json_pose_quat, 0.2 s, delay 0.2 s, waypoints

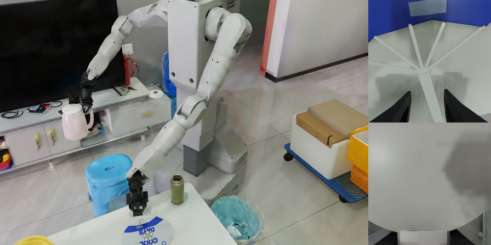R 372 -579 207, 25 -14 -96, -47 -88 1, 32. L 626 108 21, 0 -1 -100, 73 -69 0, 37. Base. Camera 1334 935 1270, -65 -50 -56, -61 79 0
{"right": {"position": [0.372, -0.579, 0.207], "rotation": [0.037, 0.960, -0.239, 0.138], "gripper": 0.032}, "left": {"position": [0.626, 0.108, 0.021], "rotation": [0.003, 0.918, 0.396, -0.003], "gripper": 0.037}, "base": [0.000, 0.000, 0.000]}

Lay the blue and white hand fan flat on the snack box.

{"right": {"position": [0.373, -0.579, 0.207], "rotation": [0.037, 0.961, -0.239, 0.134], "gripper": 0.000}, "left": {"position": [0.626, 0.109, 0.013]}}
